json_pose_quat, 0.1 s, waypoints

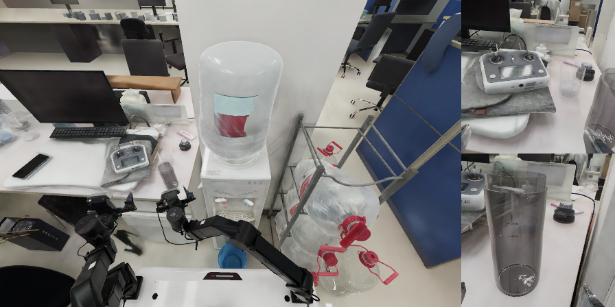R 359 211 86, 94 35 -5, 35 -94 3, 88. L 284 399 172, 99 10 -10, 10 -99 1, 87. Camera -105 -57 834, 69 1 -73, 2 -100 0
{"right": {"position": [0.359, 0.211, 0.086], "rotation": [0.111, -0.713, -0.138, -0.679], "gripper": 0.088}, "left": {"position": [0.284, 0.399, 0.172], "rotation": [0.029, -0.740, -0.042, -0.671], "gripper": 0.087}}

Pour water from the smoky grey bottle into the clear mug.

{"right": {"position": [0.363, 0.219, 0.087], "rotation": [0.117, -0.713, -0.140, -0.678]}, "left": {"position": [0.285, 0.400, 0.173], "rotation": [0.026, -0.742, -0.038, -0.669]}}
